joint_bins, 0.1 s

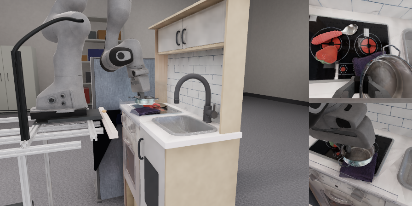R joints 33 21 -26 -169 -2 195 55, 326 3 57, 14 -13 -98, 0 -99 13, 4. Camera 31 -973 215, 34 92 -17, 94 -35 0

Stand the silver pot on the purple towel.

127 127 128 128 127 127 128 0
